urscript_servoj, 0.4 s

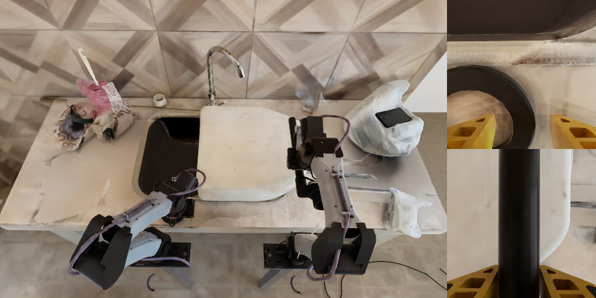R joints 0 70 64 -63 2 1, 265 -235 194, 37 -2 -93, -3 -100 1, 26. L joints -28 63 23 -40 -5 -27, 155 166 18, 20 0 -98, 0 -100 0, 41. Camera -184 8 979, 54 1 -84, 1 -100 0
servoj([-0.0060, 1.2130, 1.1245, -1.1065, 0.0277, 0.0190]) # right
rq_move(184) # right
servoj([-0.4870, 1.0966, 0.3955, -0.6990, -0.0877, -0.4764]) # left
rq_move(143) # left

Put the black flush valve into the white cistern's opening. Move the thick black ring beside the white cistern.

servoj([0.1695, 1.2448, 1.2230, -1.1267, -0.0341, -0.0927]) # right
rq_move(222) # right
servoj([-0.4404, 0.9893, 0.5349, -0.9569, -0.0445, -0.5012]) # left
rq_move(140) # left
